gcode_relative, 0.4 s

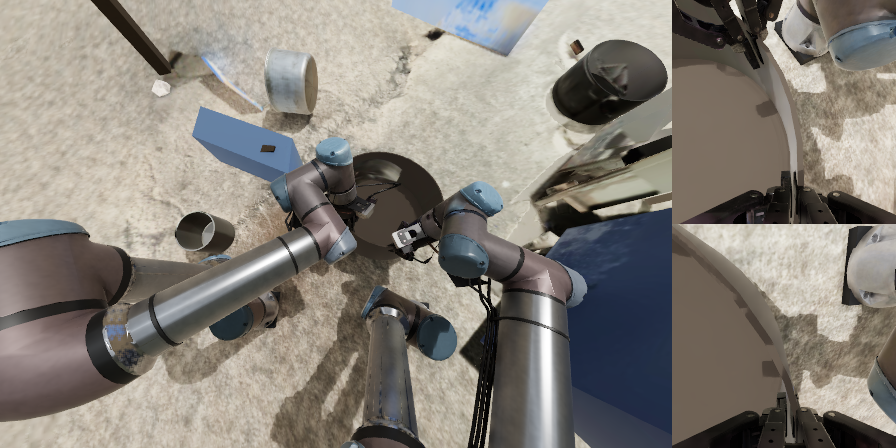R 248 -188 194, -23 38 -90, -96 5 27, 6. L 297 -45 200, -36 -16 -92, -80 56 21, 4. Camera 152 -31 837, 25 5 -97, 6 -100 -4

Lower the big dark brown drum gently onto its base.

T1 G91 G1 X-1.7 Y0.8 Z-3.3 A-0.2 B-0.4 C0.0 S0.0
T2 G91 G1 X-1.8 Y0.9 Z-3.3 A-0.1 B-0.8 C-0.1 S0.0
